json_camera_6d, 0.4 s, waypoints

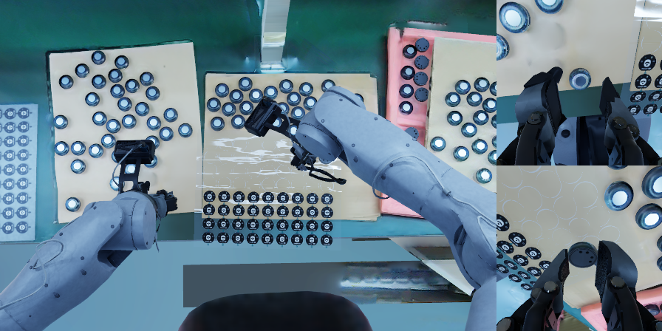R 107 -27 1257, -10 16 98, 55 -81 19, 27. L -171 61 1243, 11 -13 99, 99 -3 -11, 34. Camera 1292, 0 -20 -98
{"right": {"position": [0.107, -0.027, 1.257], "rotation": [-0.827, -0.562, 0.006, 0.552, -0.811, 0.192], "gripper": 0.027}, "left": {"position": [-0.171, 0.061, 1.243], "rotation": [-0.045, -0.991, -0.127, 0.993, -0.031, -0.112], "gripper": 0.034}}

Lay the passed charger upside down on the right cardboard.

{"right": {"position": [0.103, -0.025, 1.266], "rotation": [-0.822, -0.559, 0.106, 0.569, -0.806, 0.165], "gripper": 0.014}, "left": {"position": [-0.170, 0.066, 1.255], "rotation": [-0.011, -0.989, -0.147, 1.000, -0.011, 0.000], "gripper": 0.034}}
